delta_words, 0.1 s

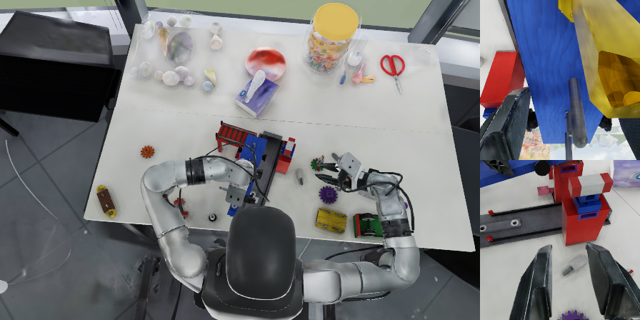R 239 834 319, -76 50 42, 49 0 87, 26. L 33 861 332, 13 90 42, -94 -2 33, 61. Camera 993, 2 92 39, 100 -2 0

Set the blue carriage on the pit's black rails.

R tipaway 0 open 1 L right 7 up 7 near 4 tipaway 12 cw 2 tipright 2 close 14
